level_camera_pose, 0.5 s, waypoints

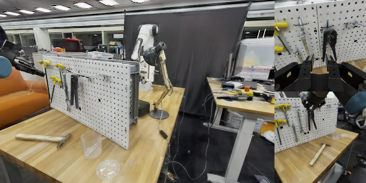R -474 124 658, 59 52 61, 69 5 -72, 26. Camera 468, 1 30 95, 100 -2 0
R381531414559552561569505428026

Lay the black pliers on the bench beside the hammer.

R386538417562541567571506430026
